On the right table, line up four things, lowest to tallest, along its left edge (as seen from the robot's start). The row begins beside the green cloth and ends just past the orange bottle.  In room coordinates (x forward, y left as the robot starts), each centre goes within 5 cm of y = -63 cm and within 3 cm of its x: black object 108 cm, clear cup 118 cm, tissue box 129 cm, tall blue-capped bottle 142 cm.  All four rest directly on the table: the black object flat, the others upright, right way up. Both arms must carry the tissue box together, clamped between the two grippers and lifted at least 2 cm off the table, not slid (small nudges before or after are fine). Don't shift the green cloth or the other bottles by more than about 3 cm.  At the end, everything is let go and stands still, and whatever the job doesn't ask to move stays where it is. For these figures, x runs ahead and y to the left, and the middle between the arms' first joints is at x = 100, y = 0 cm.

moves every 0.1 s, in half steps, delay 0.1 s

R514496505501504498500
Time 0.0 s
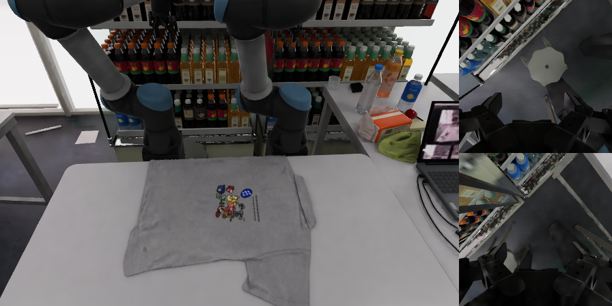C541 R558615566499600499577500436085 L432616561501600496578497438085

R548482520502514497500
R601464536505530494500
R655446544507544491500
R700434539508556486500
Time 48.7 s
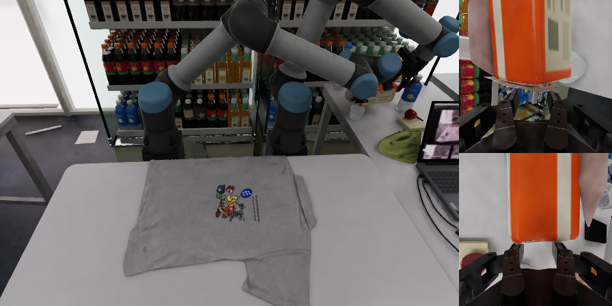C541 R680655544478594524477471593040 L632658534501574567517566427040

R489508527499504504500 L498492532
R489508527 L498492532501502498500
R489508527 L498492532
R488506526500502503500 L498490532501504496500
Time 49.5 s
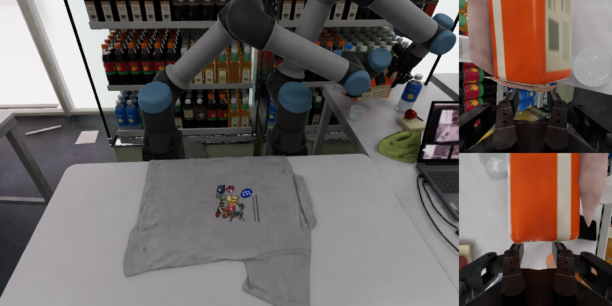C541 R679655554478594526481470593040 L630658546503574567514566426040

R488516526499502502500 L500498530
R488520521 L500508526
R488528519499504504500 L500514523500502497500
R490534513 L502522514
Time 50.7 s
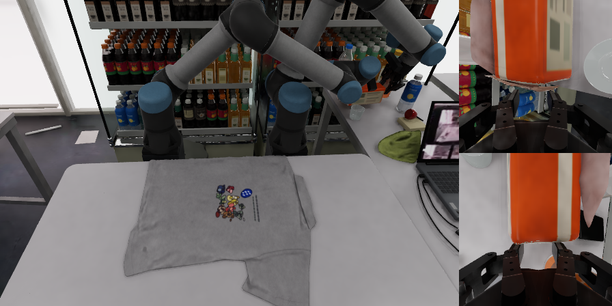C541 R678667559479594526483470594040 L629668552505574567513566426040

R490532500 L503532500
R490524500 L503524500
R490520500 L503518500
R493514499 L498512499
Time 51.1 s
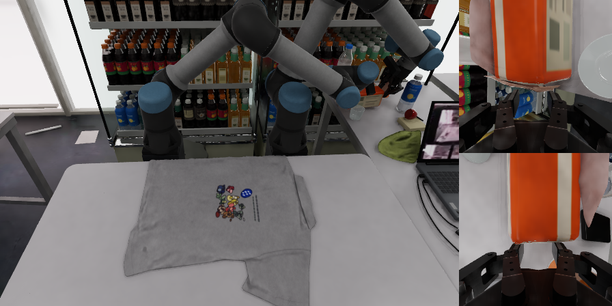C541 R678671559479594526483470594040 L629673552505574567513566426040

R497512500 L495508496
R503508502 L488506496
R510506503 L486502495
R516496502 L483494489
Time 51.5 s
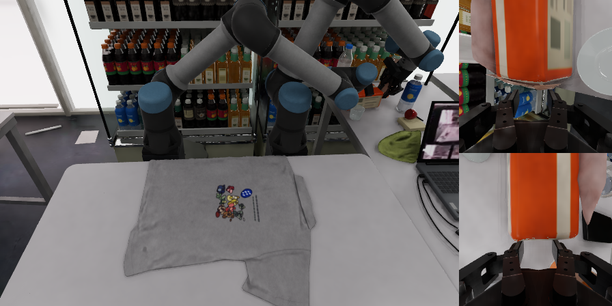C541 R679671559478594526483470594040 L627674552505574567513566426040

R518488499 L483486482
R515478497 L487480477
R512476494 L491480475
R511474493 L496478476
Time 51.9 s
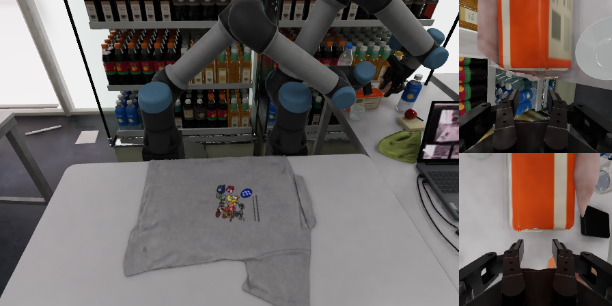C541 R681669559477594526483470594040 L625671550505574567513566426040

R512472491 L494478475
R512470491 L496478476
R512470491 L494478475
R512470491501500498540 L494478475500502500540
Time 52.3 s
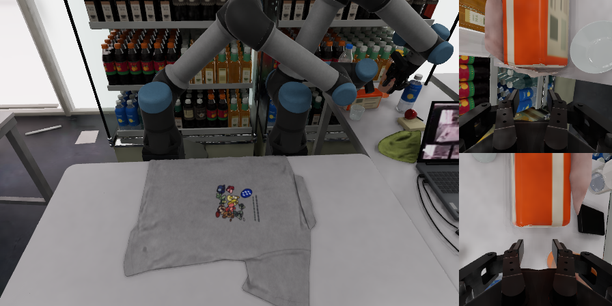C541 R683664557477594526483470594040 L624667546505574567513566426040

R512470491501500498540 L494478475500502500540
R512468491500500497540 L494478475500500500540
R512468491498500499532 L496478476500500500532
R509478495500500500521 L496486482500500500520
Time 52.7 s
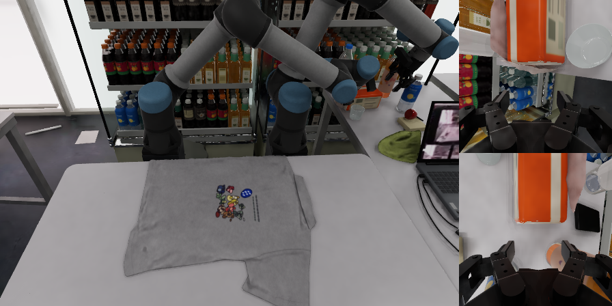C541 R684659556478594526483470594070 L624663543506574567513566426072

R507488498500500500509 L499494489500500500507
R503496500 L499500494
L500500497
L500502497
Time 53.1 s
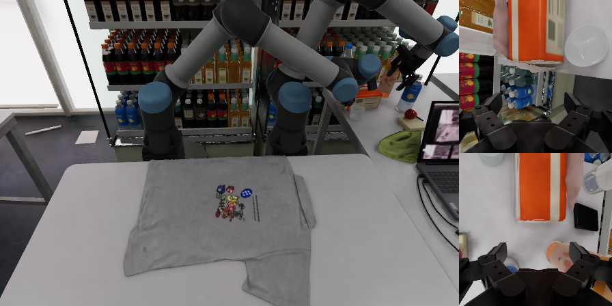C541 R685657555478594525483471594084 L623661541505574567514566426085

L499502494
L499502494
L500502497
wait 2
L500502497
L500502497
hold
R504490498 L497494490
R506480495 L496484482
R505482496 L497486485
R501492498 L498494493
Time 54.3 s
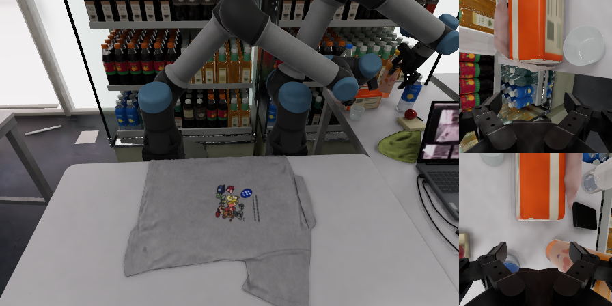C541 R686655555478594526483470594084 L623659539505574567513566426085

hold
hold
L500490467496504499500
L499462380485516496500
L485426261469530494500
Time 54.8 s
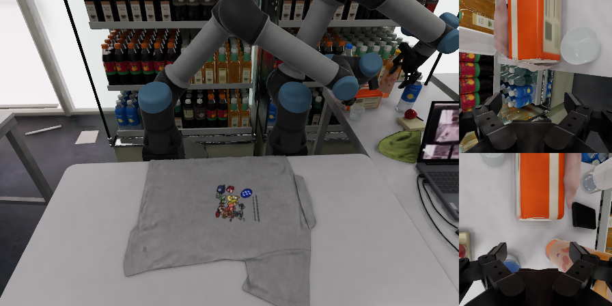C541 R686654555478594526483470594084 L623659536507575566513565425085

L485440307475526496500
L457426262468532496500
L418412214461542498500
L422422245467536497500
